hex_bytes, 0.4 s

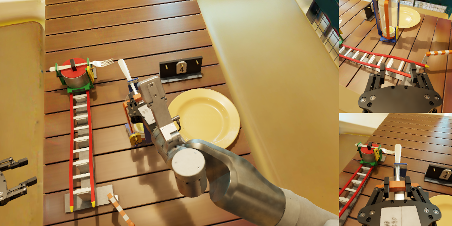R -73 596 384, -44 28 85, 88 -2 47, 28. L -306 598 196, 76 37 54, 58 0 -82, 43. Camera 809, 0 87 50, 100 0 0

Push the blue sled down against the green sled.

8CF8178037C27E584FFFF75A7F394379381B7A6FFF
